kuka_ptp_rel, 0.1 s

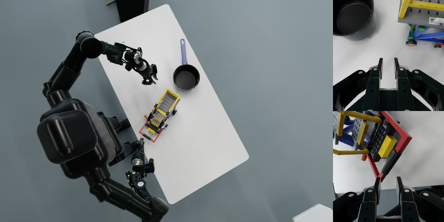R joints 57 -49 -39 122 -38 -34 9, 203 -123 89, 40 60 -69, -26 -65 -72, 27. L joints -102 24 45 -75 -109 20 19, 441 160 156, 24 -37 -90, -81 -58 2, 24. Camera 320 -207 1512, 7 13 -99, 88 -47 0

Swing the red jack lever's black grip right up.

R: PTP_REL {A1 -1.57, A2 0.02, A3 0.70, A4 -0.62, A5 0.87, A6 -0.17, A7 2.11}
R: GRIP(27.8)
L: PTP_REL {A1 0.09, A2 0.46, A3 0.21, A4 1.02, A5 0.44, A6 -0.49, A7 0.38}
L: GRIP(23.4)
